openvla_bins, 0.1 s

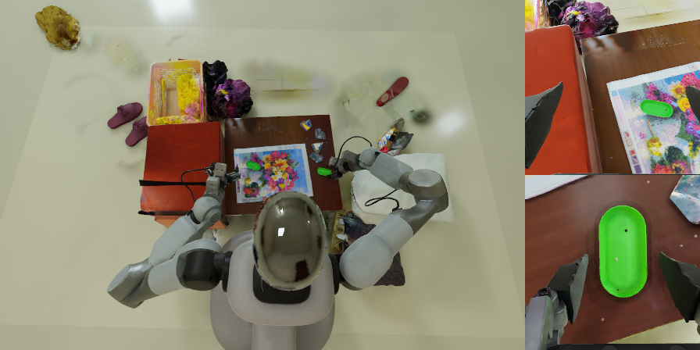R 336 -18 1460, -45 17 88, 26 -91 31, 57. L -156 -54 1214, 12 -60 79, 98 18 -2, 92. Camera 1401, 0 -31 -95

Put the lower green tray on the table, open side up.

120 124 122 128 129 129 158 128 128 128 128 128 128 255
